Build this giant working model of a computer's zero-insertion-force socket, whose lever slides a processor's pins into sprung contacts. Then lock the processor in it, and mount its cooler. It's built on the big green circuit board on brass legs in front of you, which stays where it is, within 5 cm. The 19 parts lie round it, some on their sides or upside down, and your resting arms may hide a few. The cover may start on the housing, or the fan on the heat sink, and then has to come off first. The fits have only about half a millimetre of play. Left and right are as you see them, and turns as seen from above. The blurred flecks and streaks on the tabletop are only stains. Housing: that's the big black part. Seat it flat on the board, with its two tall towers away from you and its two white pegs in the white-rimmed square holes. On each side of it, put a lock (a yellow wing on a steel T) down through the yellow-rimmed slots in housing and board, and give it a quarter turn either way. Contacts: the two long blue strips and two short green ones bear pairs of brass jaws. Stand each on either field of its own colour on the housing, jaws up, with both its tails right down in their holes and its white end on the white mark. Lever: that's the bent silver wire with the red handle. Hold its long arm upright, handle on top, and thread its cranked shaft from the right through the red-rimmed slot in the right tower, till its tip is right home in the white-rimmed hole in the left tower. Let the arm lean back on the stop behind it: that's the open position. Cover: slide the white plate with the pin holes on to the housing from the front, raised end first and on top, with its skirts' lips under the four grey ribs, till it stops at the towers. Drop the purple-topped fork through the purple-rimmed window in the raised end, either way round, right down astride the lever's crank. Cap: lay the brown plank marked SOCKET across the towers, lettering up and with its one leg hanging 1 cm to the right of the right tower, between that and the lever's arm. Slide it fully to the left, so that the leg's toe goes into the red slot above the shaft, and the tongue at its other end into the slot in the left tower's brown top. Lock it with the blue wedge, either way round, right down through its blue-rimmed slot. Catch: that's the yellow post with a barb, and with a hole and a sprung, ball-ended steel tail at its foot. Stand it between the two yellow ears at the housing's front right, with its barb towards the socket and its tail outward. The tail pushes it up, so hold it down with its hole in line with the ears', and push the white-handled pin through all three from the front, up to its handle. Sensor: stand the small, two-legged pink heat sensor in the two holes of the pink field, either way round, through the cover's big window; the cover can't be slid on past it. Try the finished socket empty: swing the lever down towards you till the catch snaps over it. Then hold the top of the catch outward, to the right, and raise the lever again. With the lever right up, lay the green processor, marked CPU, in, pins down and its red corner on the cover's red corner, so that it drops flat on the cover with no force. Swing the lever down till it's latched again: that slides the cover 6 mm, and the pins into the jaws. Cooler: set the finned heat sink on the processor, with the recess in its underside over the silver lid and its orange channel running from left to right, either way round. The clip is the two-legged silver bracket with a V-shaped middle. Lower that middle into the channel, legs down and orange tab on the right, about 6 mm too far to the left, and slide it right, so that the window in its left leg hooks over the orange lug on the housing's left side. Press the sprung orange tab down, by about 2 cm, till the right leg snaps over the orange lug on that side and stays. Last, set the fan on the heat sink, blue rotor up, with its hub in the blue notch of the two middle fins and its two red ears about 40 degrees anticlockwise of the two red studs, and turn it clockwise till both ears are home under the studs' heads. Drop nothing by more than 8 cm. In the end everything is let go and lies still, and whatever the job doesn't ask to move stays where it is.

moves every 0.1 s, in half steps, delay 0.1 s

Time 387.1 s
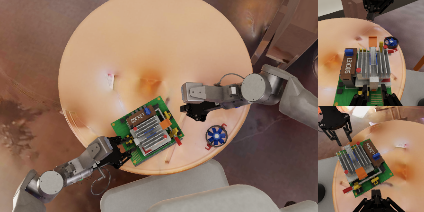C576 R508782318433574495494501600000e616701282 L476792297575550544552498414026e405710207

R430486454501490496500 L461542491492506519500
R462510475e474528496 L450564495490506526500
R482522490e484522490 L446572494488508528500
R498528498 L458556497489506522500
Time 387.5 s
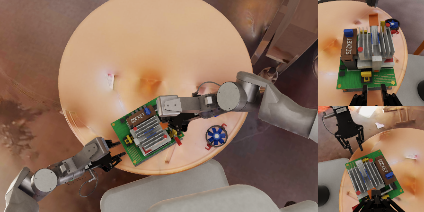C576 R498781311436576492488500599000e610706283 L467802295568563537548500412026e404709208

R500520498 L471538502492504517500
R499510496 L489518502496504507500
R499504496 L498504502
hold
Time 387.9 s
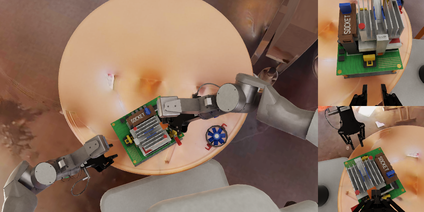C576 R498784311436576492489501599000e609708282 L462808295563571532545500411026e404709211

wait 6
R502508498499502504500
R503516497500502510500
R506516499498502508500
R508514502
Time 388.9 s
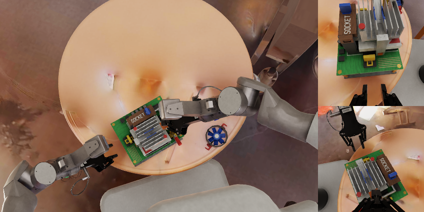C576 R497786310432573492489501599000e610708281 L462808295563571532545500411026e404709212

R503512505
R503514505
R505516505
R509518504
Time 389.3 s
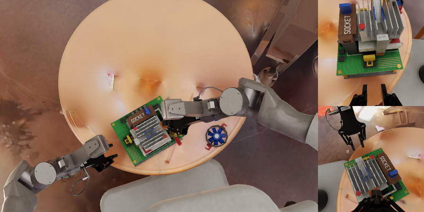C576 R498788310431572492490501599000e609709281 L462808295563571532545500411026e404709212

R509518504
R507516504
R507516504
R508514502
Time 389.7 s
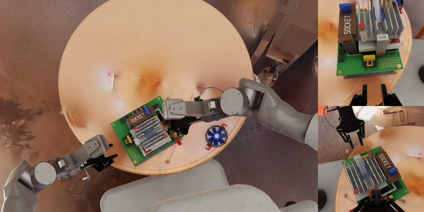C576 R498791311431572492490501599000e609709280 L462808295563571532545500411026e404709212

R508514502
R506514501
R506514499
R506510499
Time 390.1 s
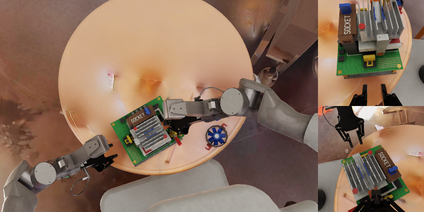C576 R498792311431572492490501599000e608710280 L462808295563571532545500411026e404709212

R506508499
R506508499
R506508499
R506506499
R506506499
R506506499
R506506499
R506500499
R506494499
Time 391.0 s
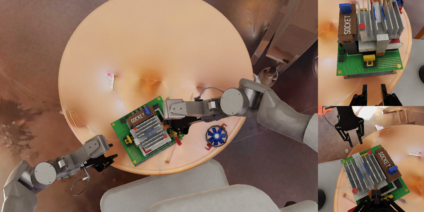C576 R498792311431572492490501599000e608710280 L462808295563571532545500411026e404709212

R516486501
R524480503
R529472506
R531466507
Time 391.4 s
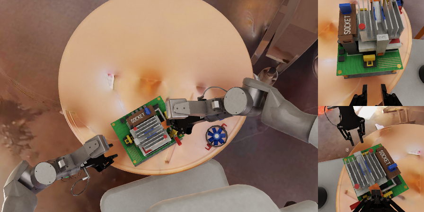C576 R501789311432573492490501599000e611708280 L462808295563571532545500411026e404709212

R527472506
R521480505
R512490503
R505496503
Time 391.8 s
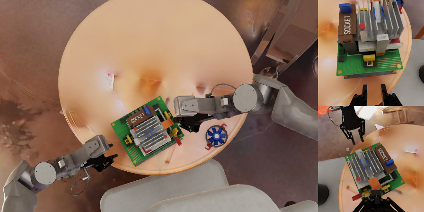C576 R506785312432573492490501599000e615704280 L462808295563571532545500411026e404709212

hold
hold
R527518500500490500540
R551538499500480500540
R587568505500470498540
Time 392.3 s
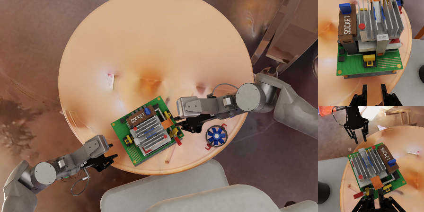C576 R508786310431572488484501599019e615703280 L462808295563571532545500411026e404709212

R601580506500464500540
R608588510502464500528
R603586506502464500515
R595580505500466500500
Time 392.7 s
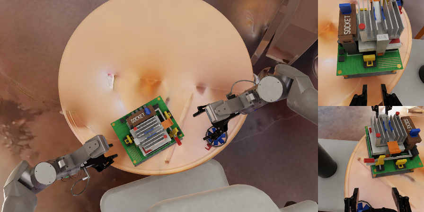C576 R528802310436571471458500591068e612705283 L462808295563571532545500411026e404709212

R585570506500468500500
R560552507500478500500
R541536509500486498500
R519518506500492498500
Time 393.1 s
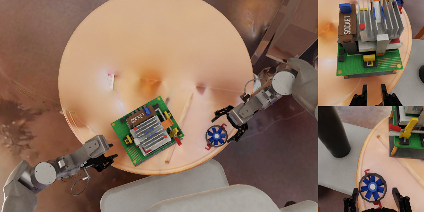C576 R543814310442570458440499580069e603710287 L462808295563571532545500411026e404709212

R505506505
hold
hold
hold
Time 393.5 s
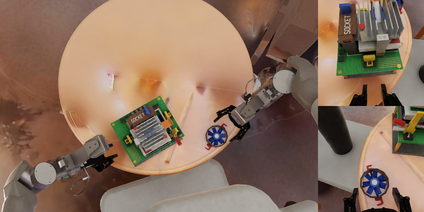C576 R545816310444571457439500579069e600711288 L462808295563571532545500411026e404709212

R498500498502502502500
R493502494
R494504490502502502500
R493504492503504503500
R496504491
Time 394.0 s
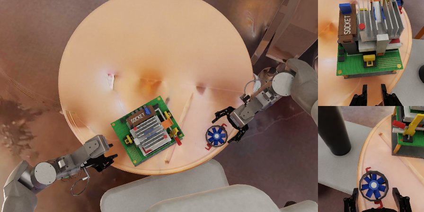C576 R543816309442570458440497580069e601711287 L462808295563571532545500411026e404709212

R498502491502504500500
R495502495502504500500
R495504493502504502500
R493504494503504503500
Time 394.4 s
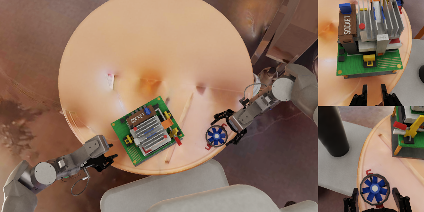C576 R542817308440570461442496581069e603711286 L462808295563571532545500411026e404709212

R493502492503504503500
R494502490
R495504493502504500500
R498506498
